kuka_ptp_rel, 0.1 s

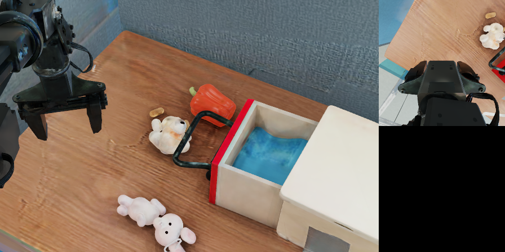R joints 33 15 7 -1 69 -10, 288 177 109, -1 -3 -100, 68 -74 1, 56. Camera 22 -165 602, 53 34 -77, 54 -84 0

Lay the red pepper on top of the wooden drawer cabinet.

PTP_REL {A1 -1.63, A2 1.74, A3 -2.48, A4 -0.22, A5 0.31, A6 -4.14}
